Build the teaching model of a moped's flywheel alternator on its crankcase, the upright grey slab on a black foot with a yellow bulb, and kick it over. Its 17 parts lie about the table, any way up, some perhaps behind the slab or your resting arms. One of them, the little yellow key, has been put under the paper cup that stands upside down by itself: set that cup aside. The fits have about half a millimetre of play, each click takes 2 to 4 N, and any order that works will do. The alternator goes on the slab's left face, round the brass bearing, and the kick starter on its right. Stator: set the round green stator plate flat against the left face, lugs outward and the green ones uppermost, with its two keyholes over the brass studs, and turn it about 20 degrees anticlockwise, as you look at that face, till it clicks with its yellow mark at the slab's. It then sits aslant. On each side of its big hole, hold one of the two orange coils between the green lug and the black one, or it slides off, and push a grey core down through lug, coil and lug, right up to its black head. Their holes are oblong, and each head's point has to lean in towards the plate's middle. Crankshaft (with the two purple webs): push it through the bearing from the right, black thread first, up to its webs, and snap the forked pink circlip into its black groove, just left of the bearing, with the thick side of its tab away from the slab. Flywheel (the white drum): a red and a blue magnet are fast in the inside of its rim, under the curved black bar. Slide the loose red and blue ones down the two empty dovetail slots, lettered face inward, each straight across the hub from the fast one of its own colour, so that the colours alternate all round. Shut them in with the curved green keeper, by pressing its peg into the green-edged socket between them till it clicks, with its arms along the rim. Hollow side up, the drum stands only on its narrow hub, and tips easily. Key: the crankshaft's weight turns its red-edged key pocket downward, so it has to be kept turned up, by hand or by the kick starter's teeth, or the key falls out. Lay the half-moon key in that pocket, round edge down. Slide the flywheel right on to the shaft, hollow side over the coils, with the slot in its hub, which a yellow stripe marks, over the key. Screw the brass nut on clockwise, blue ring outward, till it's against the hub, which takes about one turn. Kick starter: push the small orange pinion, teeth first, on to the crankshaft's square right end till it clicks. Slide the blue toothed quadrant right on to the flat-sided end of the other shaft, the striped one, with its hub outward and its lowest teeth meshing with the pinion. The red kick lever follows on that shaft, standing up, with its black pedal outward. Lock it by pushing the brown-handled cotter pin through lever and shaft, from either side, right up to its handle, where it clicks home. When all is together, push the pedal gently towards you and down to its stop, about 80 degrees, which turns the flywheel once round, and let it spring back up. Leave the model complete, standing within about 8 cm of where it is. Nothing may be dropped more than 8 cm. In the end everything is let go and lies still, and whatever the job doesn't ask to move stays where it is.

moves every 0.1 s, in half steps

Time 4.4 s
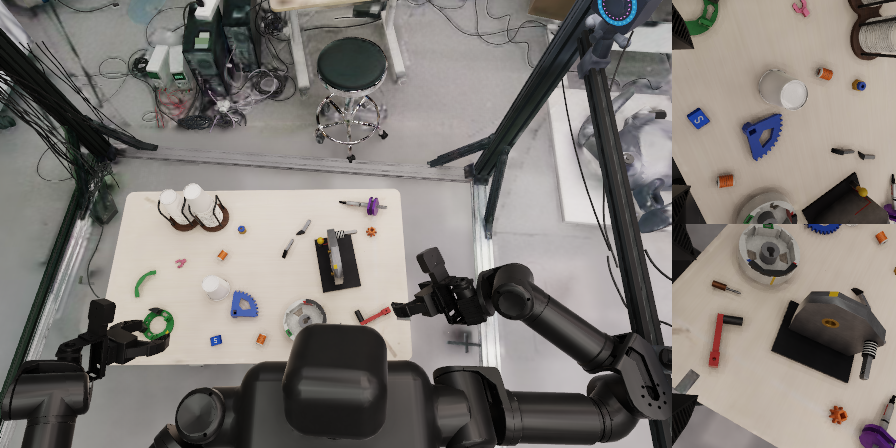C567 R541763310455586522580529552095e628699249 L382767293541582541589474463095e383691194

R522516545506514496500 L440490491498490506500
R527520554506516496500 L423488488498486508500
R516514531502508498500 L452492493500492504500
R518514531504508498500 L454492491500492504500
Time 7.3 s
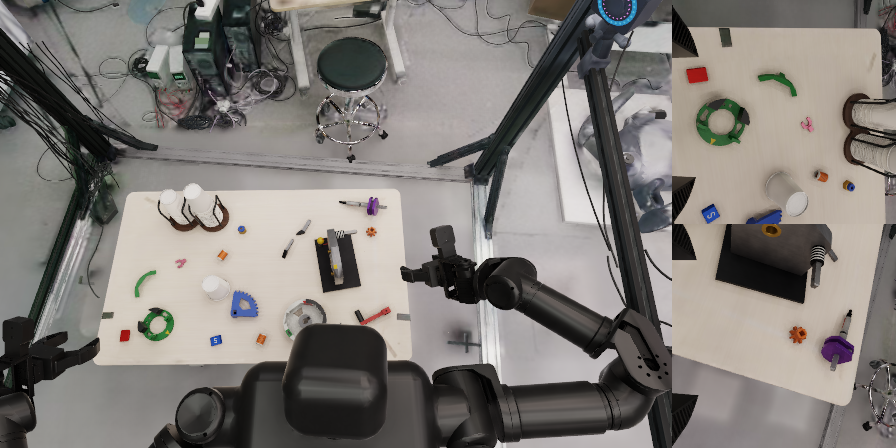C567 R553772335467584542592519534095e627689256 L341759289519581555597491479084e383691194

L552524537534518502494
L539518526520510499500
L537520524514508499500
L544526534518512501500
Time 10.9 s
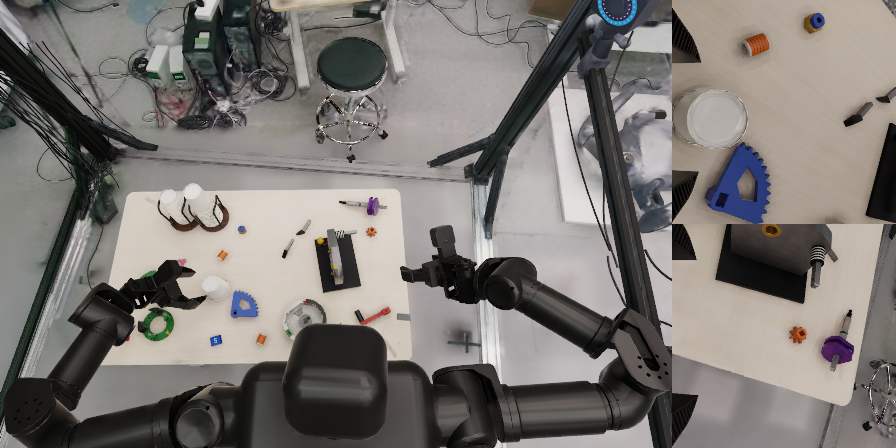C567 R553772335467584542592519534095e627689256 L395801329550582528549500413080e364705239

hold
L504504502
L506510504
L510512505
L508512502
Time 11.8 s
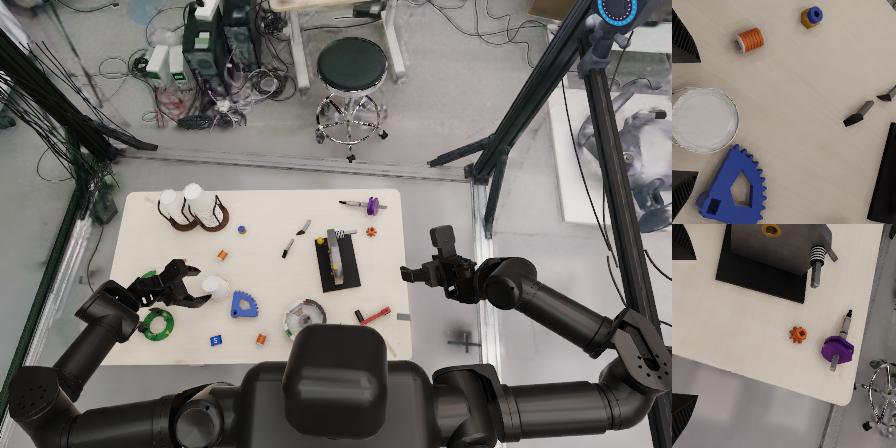C567 R553772335467584542592519534095e627689256 L397805331550582528548500412080e364705244

L508512500
L508514502
L508514502
L506510500
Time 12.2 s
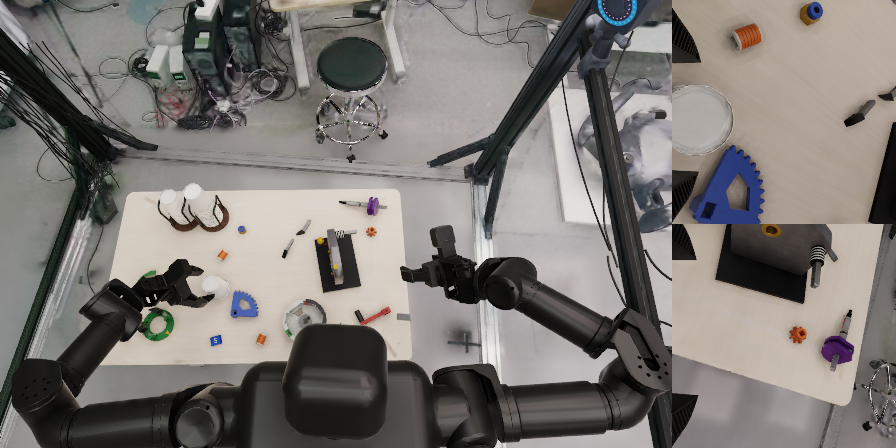C567 R553772335467584542592519534095e627689256 L399807332551582528548500412080e364704247

L506510500
L506512502
L506512500
L504510500
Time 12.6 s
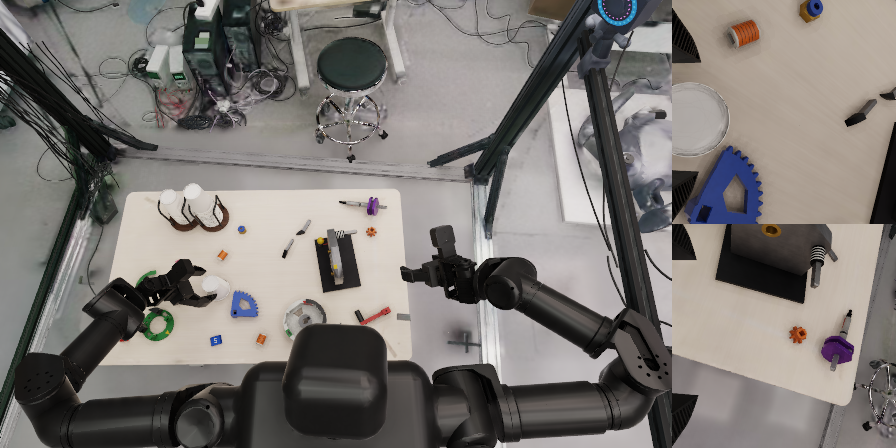C567 R553772335467584542592519534095e627689256 L400809332551582528548500412080e364704249

L502506500500500500494
L500502500502500500494
L500502498500500500488
L498502498500500500488
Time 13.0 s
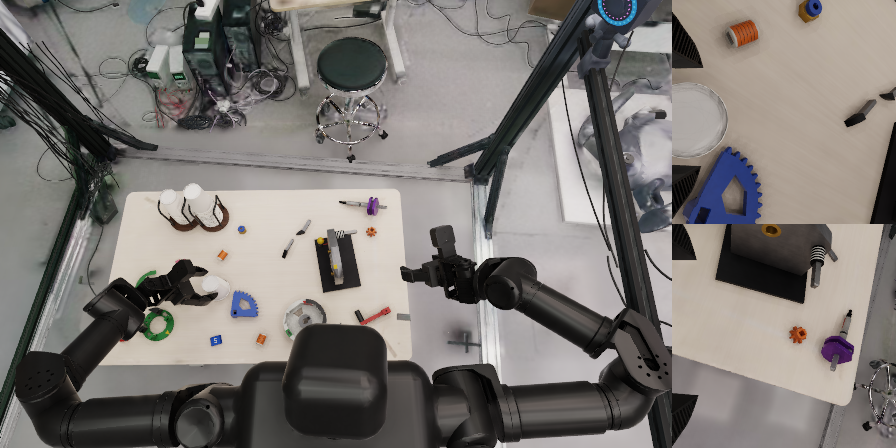C567 R553772335467584542592519534095e627689256 L400809333551581528548501412072e364704249

L500502498500500500488
L500502498500500500488
L500502498500500500488
L500500498500500500488
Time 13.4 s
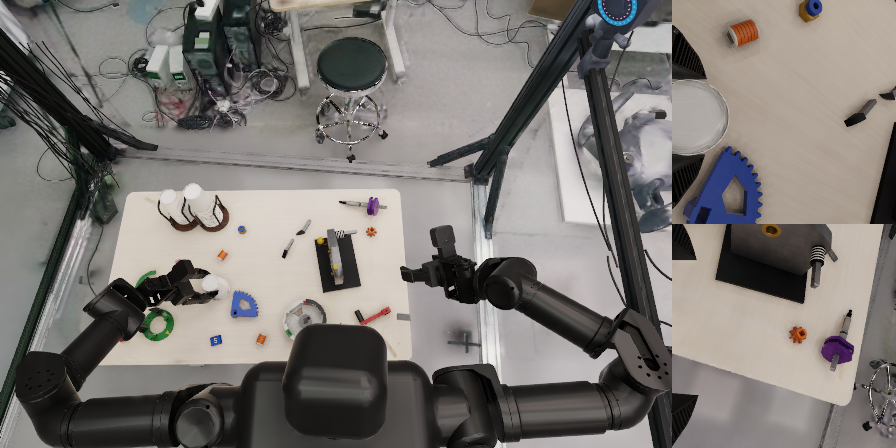C567 R553772335467584542592519534095e627689256 L400809333551581528548501412058e364704249

L500500498500500500488
L500502498500500500488
L500502500498500500494
L500502498498500500494
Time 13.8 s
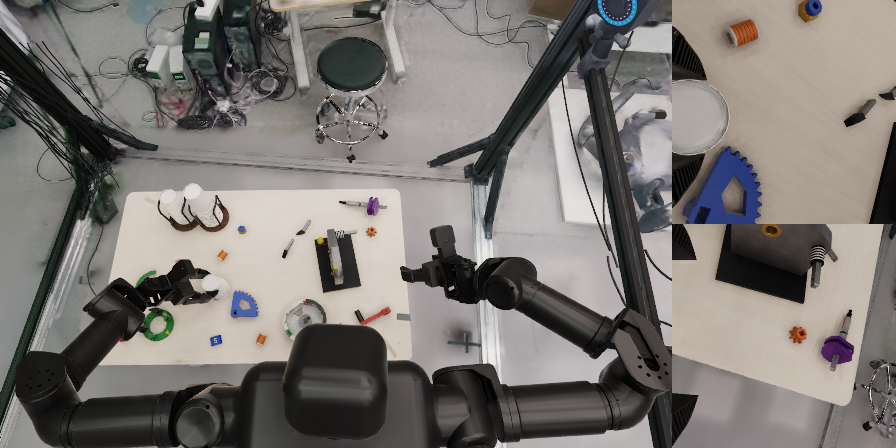C567 R553772335467584542592519534095e627689256 L401809333551581528548500412057e364704249

L498502498500500500494
L498502498500500500504
hold
hold
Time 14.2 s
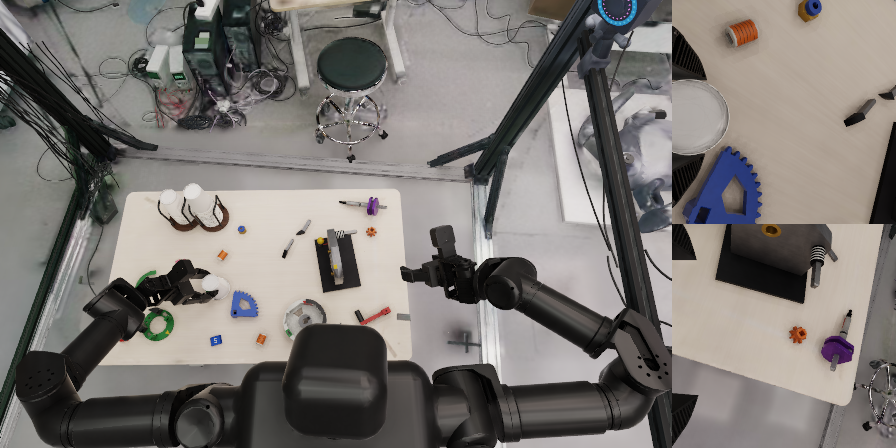C567 R553772335467584542592519534095e627689256 L401809333551581528548500412057e364704249

hold
L500484498
L500466498
L500454508504496498500
L497454512506492496500
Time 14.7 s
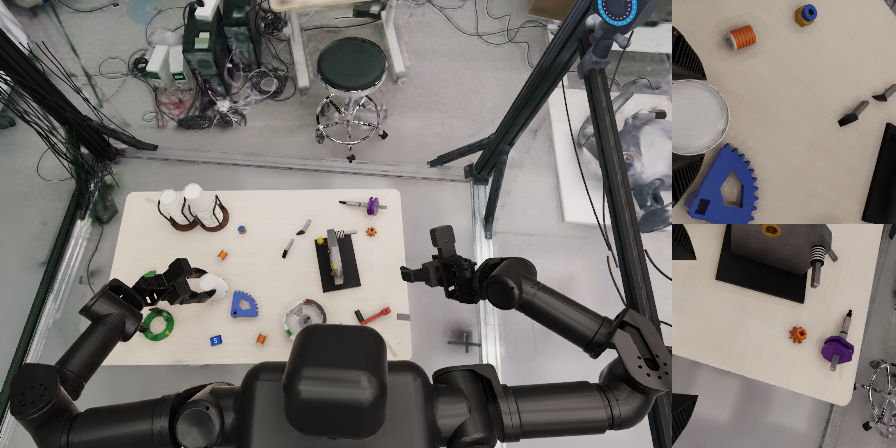C567 R553772335467584542592519534095e627689256 L400804332551581529550500413057e364705243

L485466515506480494500
L475472523508472492500
L456480532510468493500
L442482537510468493500
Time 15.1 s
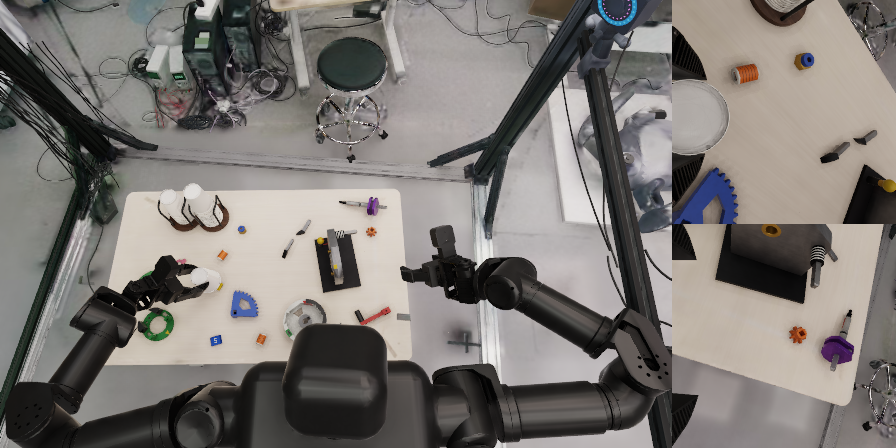C567 R553772335467584542592519534095e627689256 L393799337548577543566502425057e365707237

L457490526506478496500
L457494526506482496500
L448494535506478494500
L438496537506476494500
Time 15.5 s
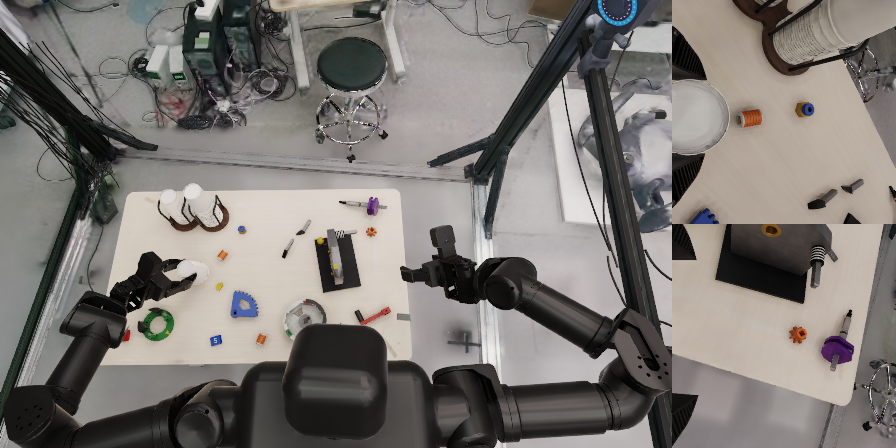C567 R553772335467584542592519534095e627689256 L383798343543573554577502436057e365707237

L440496537506480496500
L436498539506480496500
L434496540506478496500
L459498524504486498500
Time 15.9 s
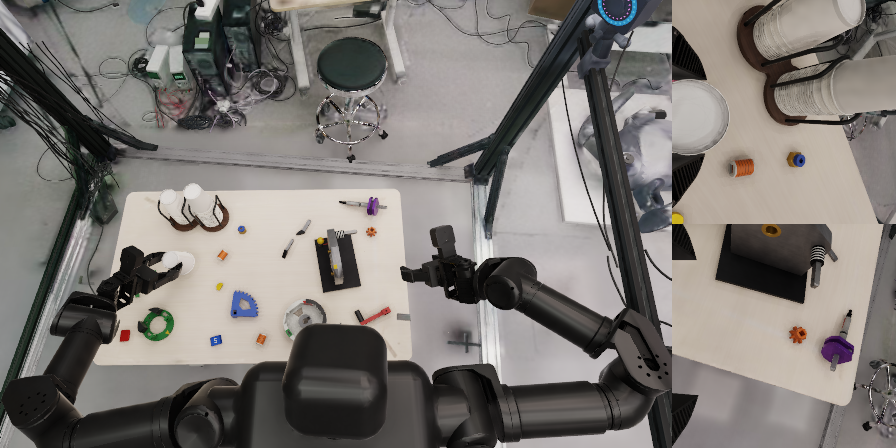C567 R553772335467584542592519534095e627689256 L371797350537569562585502448057e364707242

L461500524502488498500
L448502533504484496500
L434500540504480498500
L459504520502488500500
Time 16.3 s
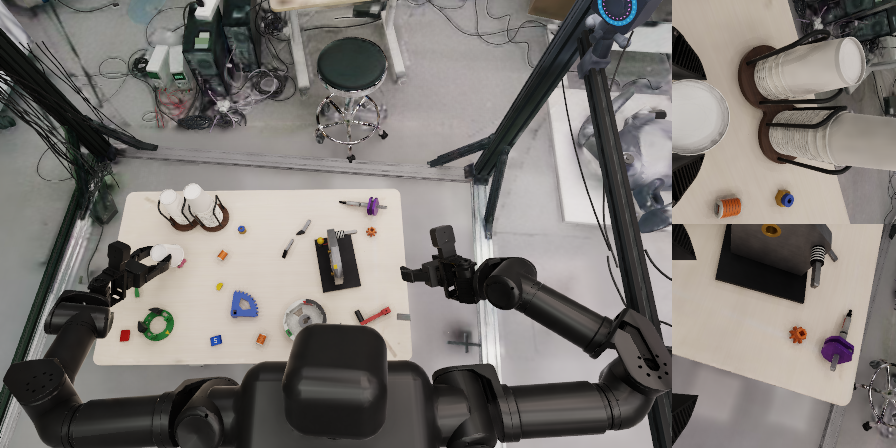C567 R553772335467584542592519534095e627689256 L361797356531567568591501458057e364705250

L459504520498488500500
L446506529496482500500
L436506537496480502500
L436512533490480503500
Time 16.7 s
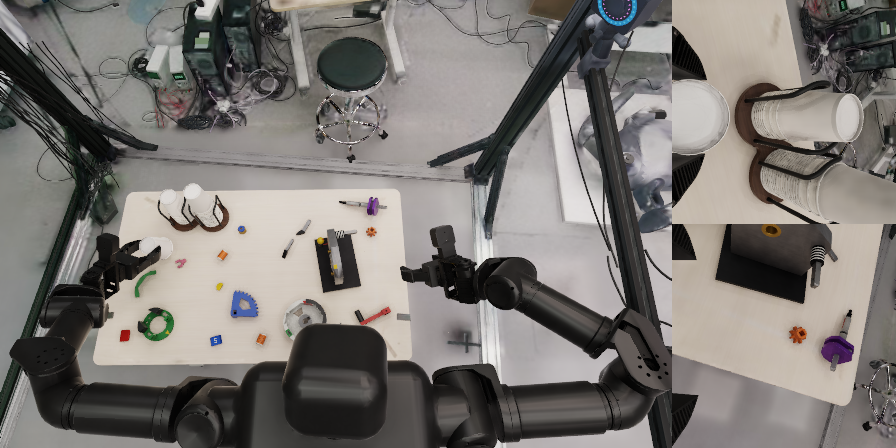C567 R553772335467584542592519534095e627689256 L351798363523568570595499470057e365702259

L434516530484478505500
L450510527488482503500
L457512526486480503500
L457518520482476505500
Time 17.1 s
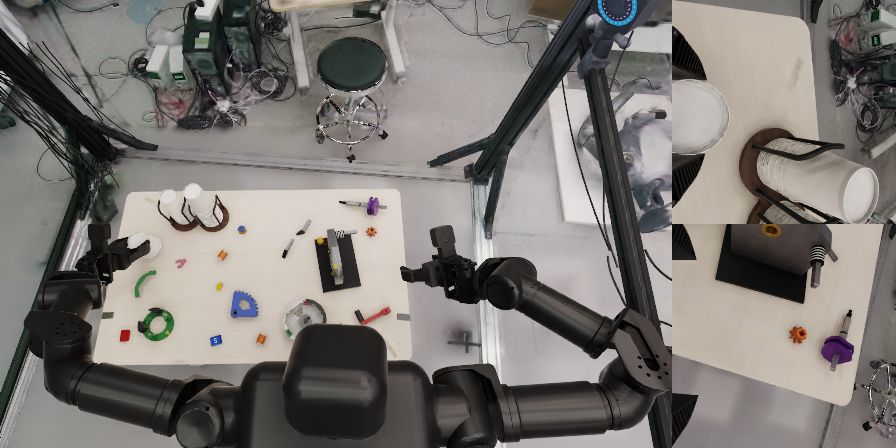C567 R553772335467584542592519534095e627689256 L340801368510576564599499486057e368700270

L473508521488484505500
L483512513490486503500
L484522505490484501500
L494514506494492502500
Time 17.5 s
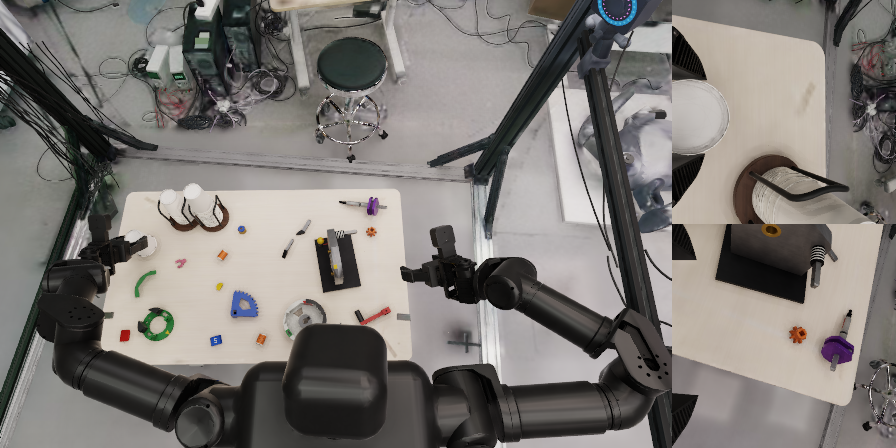C567 R553772335467584542592519534095e627689256 L336803370502580559600500496057e371700277

L498514502
L498516500498498500500
L500518500
L500512502
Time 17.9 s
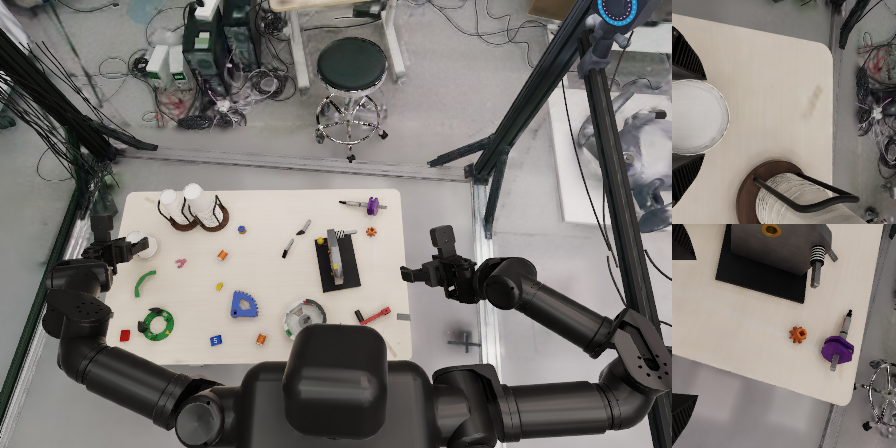C567 R553772335467584542592519534095e627689256 L336806370501581558600500498057e372702279

L502512502
L502512502
L502510500
L502506500
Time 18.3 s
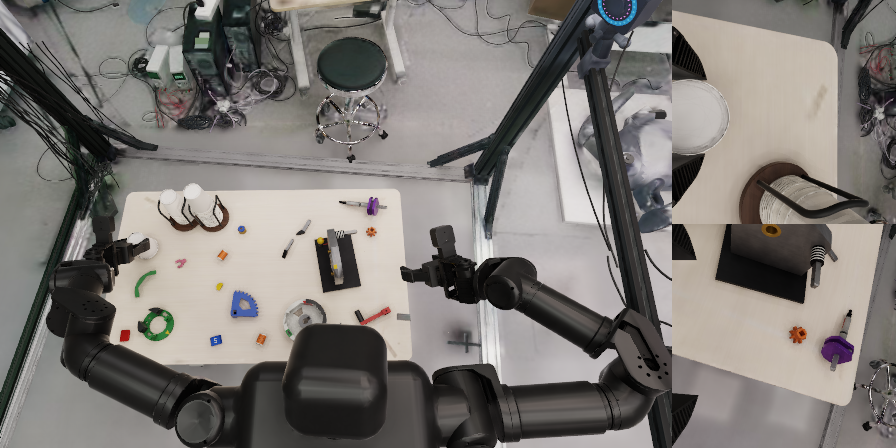C567 R553772335467584542592519534095e627689256 L336809370501581558600500498057e373704280

L502504504
L502502504
hold
hold
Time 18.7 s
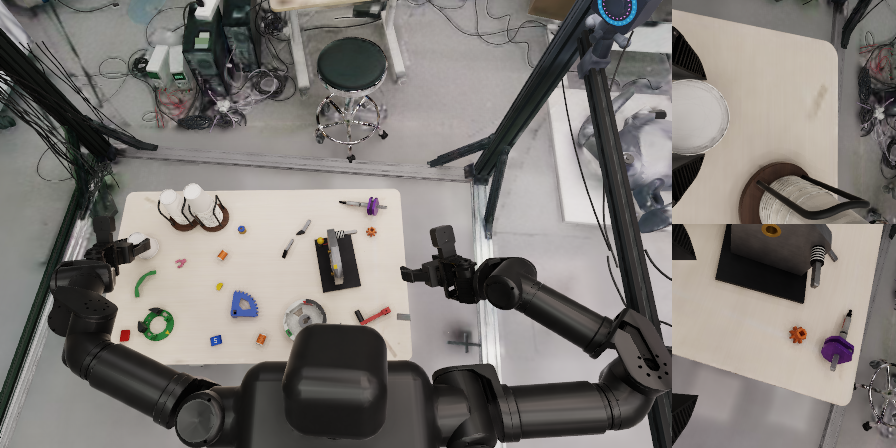C567 R553772335467584542592519534095e628689255 L336809370501581558600500498057e373704280

hold
R500498508512488501460 L502500502500500500518
R497496516522476501460 L502500502500500500518
R493502522526474503460 L502500500500500500514
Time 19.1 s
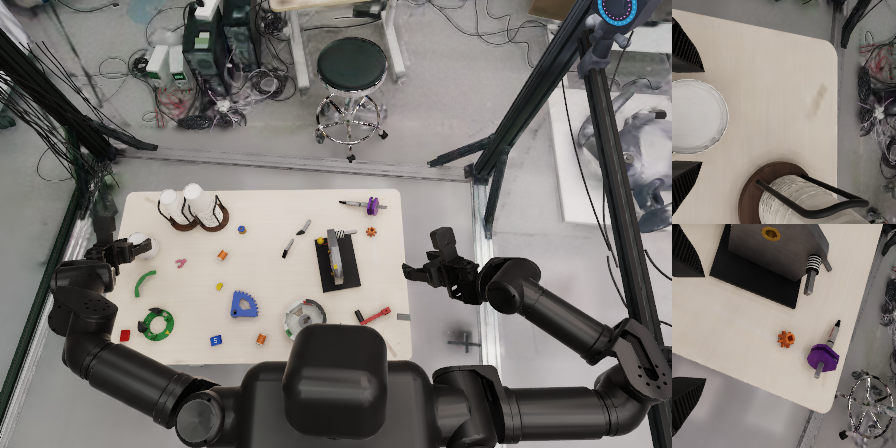C567 R553771338462579547588514546068e628693253 L336809370501581558600500497070e373704280

R490506530528474502460e501536480 L500500500500500500506
R488516537526474499475 L500494496
R488524545526474497485 L500486492
R493538550524476493494 L501484490
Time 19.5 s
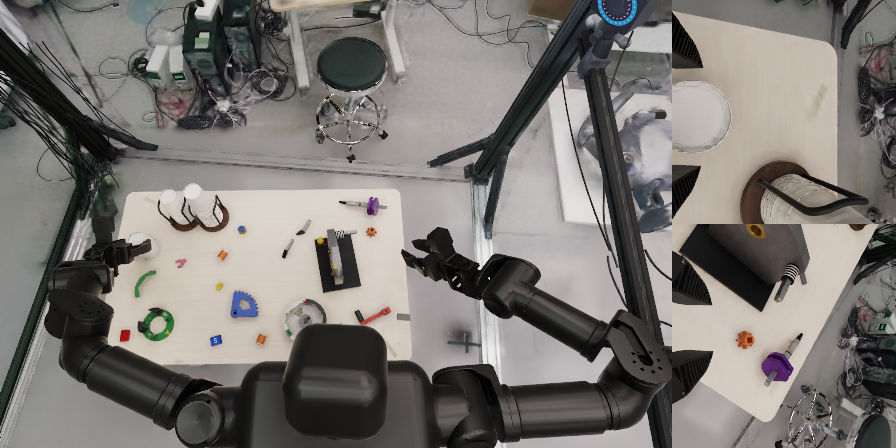C567 R550773348453568556577501564036e627691257 L336808369501581558600501497074e372703279

R493548550523476491500 L501484490
R496536530512484495500 L500490494
R496534532512488493500 L500490494
R491534552521484491500 L502490492
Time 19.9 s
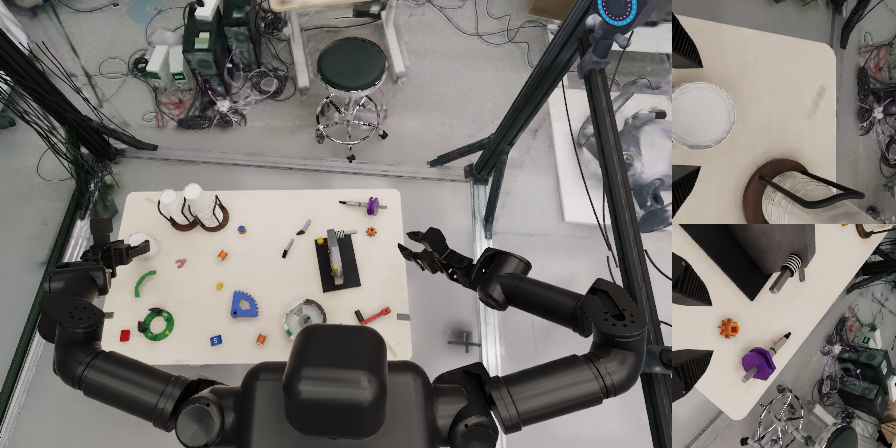C567 R548780356449563558568489572035e622686271 L336805368501581558600500497074e371701276

R493532546517486491500 L500490494
R498538544515488489500 L500488494
R491536554519484487500 L500488492
R493534548517486487500 L500490492
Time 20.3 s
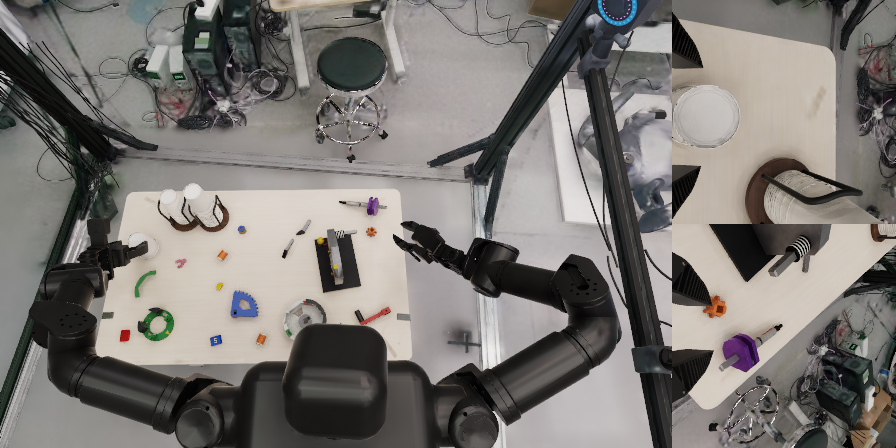C567 R546786366447560560558474577035e616688284 L336803366501581558600500497074e369699272

R495536548517488487500 L519486491502502500500
R493540556519486483500 L531482486504506498500
R493536548515488485500 L533484488504506496500
R494532542513488485500 L545482488506506496494
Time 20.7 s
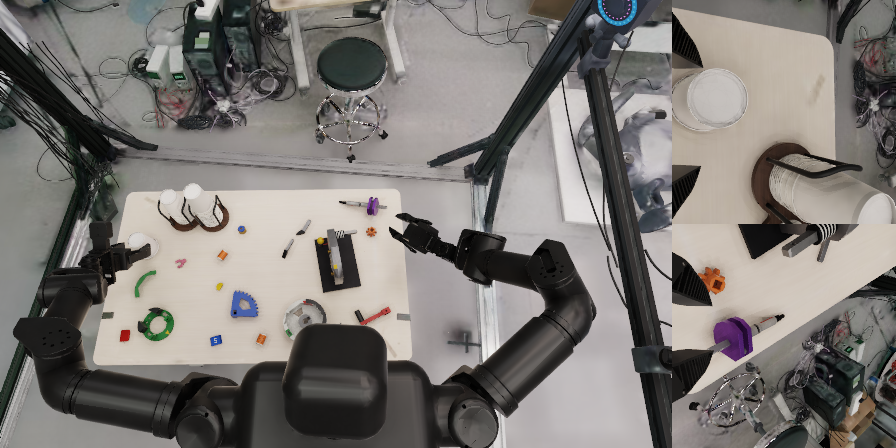C567 R545793376448559562547460578035e608693294 L340801363503580560600500494073e366699264

R496532544513488483500 L563478483508510498494
R493532546515488483500 L571476482510512497488
R494530542513488481500 L575470488512512495488
R496532536511490481500 L575468490514512495488
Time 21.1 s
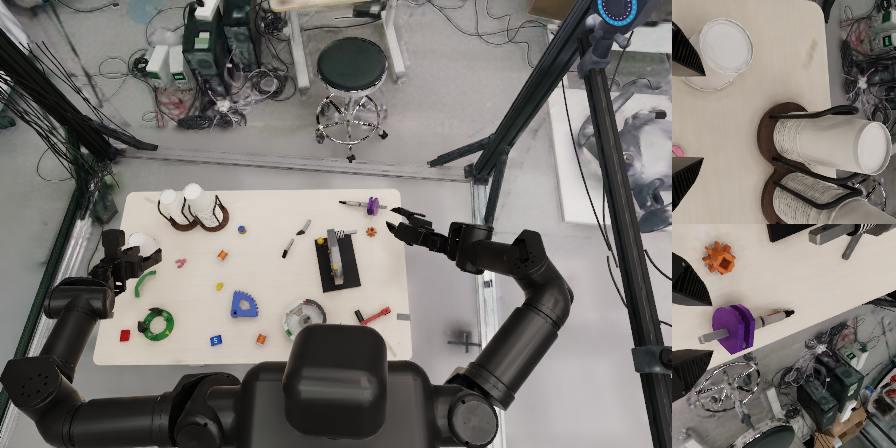C567 R543800384450559563534447578035e601697301 L353797358509577563599500486061e364705249

R496528538513490481500 L575470488512514495488
R499520522507494486500 L546480493508510496488
R499516518507494486500 L547482491508510498488
R499518522507490482500 L559482483508512498488
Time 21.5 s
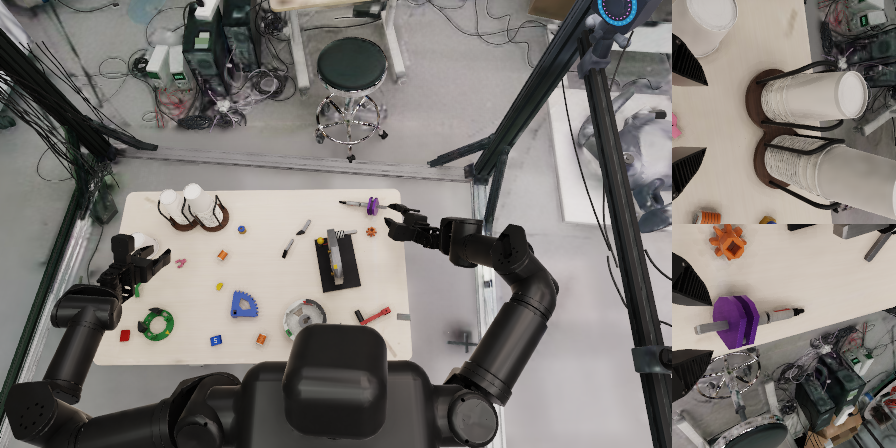C567 R542804389453561564524439576035e596699305 L364793356516572567597500478046e365711239

R499524524507488478500 L575482478510516497488
R503516514505494484500 L547486489506510498490
R502514508505494484500 L547488489504510500494
R501518510507492478500e483502509 L559484487504516502500
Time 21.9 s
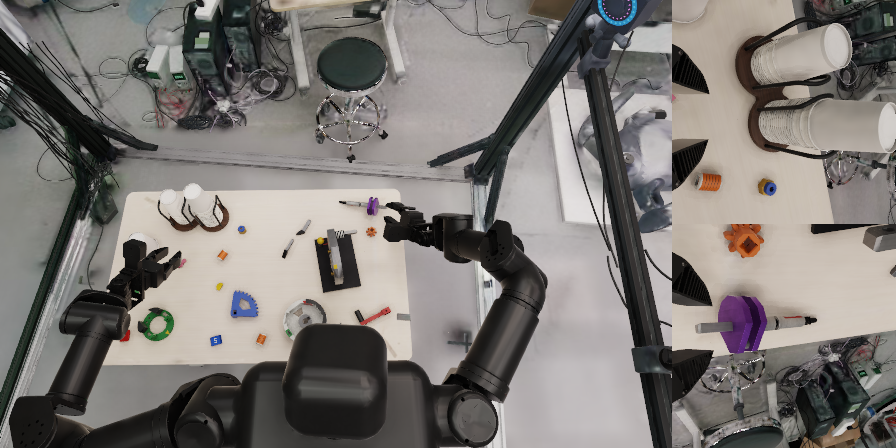C567 R542808392457564563511434574035e591700308 L375790353522569569595501469036e366713233

R499516514507490476500 L571484482504518500500
R499508510503494488500 L571486482496520506500
L573488482489520511500
R504500500 L557486491491516510500
